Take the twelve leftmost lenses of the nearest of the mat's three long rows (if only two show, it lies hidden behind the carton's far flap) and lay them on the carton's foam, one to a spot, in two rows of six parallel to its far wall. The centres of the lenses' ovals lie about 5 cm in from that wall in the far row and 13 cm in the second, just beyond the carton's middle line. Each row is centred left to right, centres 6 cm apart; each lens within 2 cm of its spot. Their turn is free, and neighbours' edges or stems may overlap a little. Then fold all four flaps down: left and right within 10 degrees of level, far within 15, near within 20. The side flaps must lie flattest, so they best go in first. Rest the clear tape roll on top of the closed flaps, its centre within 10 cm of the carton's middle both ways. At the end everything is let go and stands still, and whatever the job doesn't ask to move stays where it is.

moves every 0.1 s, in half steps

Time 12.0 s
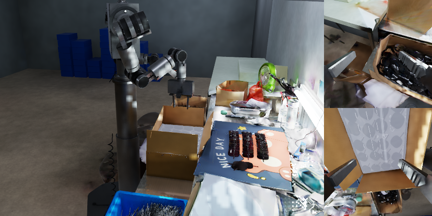C520 R534649661501600501407501536074e478604646 L545659853573566517521503402078e427609832 E500547

B519494515
B519494515
B519494515
B519493515
B519493515
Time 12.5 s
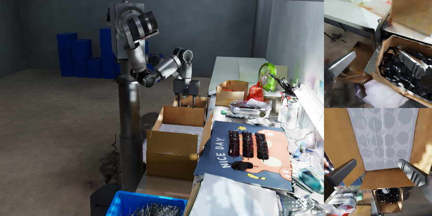C520 R542649663501600501406501533074e487604646 L547659856572566520524503403078e429609830 E500547

B519493514
B519494514
B520494514
B520494515
B520493515
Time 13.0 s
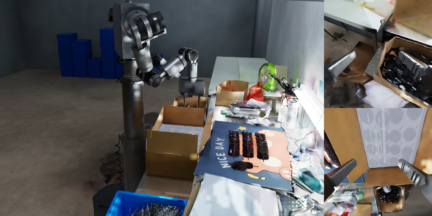C520 R550649666501600501404501530074e496604647 L548659859571566522527503404078e432609829 E500547

B519493515
B519493515
B519494515
B519494515
B519494515
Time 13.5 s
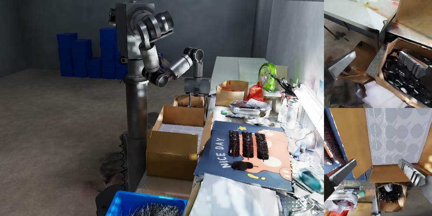C520 R558649669501600501403501526074e504604648 L549659861570566525531503405078e434609827 E500547

B519494515
B519493515
B519493515
B519493515
B519493515
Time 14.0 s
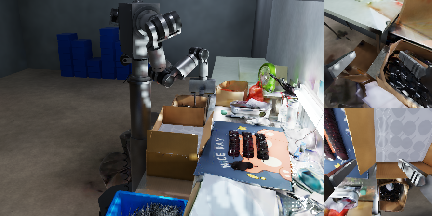C520 R566649672501600501403501523074e513604649 L550659864570566527534503406078e436609826 E500547

B519494515
B515495511
B510497507
B506499503
hold
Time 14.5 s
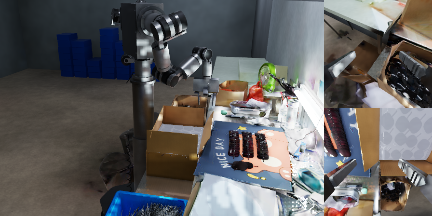C520 R571649674501600501402501521074e519604650 L551659866569566529536503407078e438609825 E500547

hold
hold
R523508501
R549514500
R577520501
R596524502e595488471
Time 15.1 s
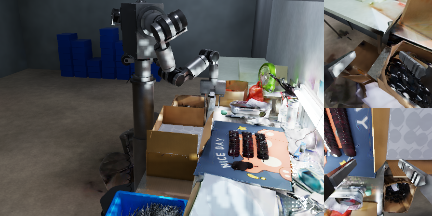C520 R583654674501600501402500521074e528603649 L551659866569566529536503407078e438609825 E500547

R601532501e600484465
R598542498
R585556497
R575566495
R561574492e556474490
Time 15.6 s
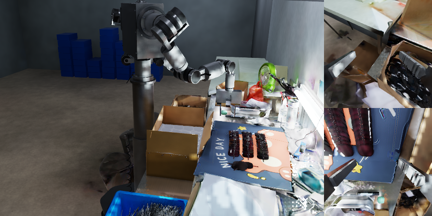C520 R606669673501600501402501520074e548597644 L551659866569566529536503407078e438609825 E500547

R549580491e552470495
R537568493
R529552492
R517526496
R504504500
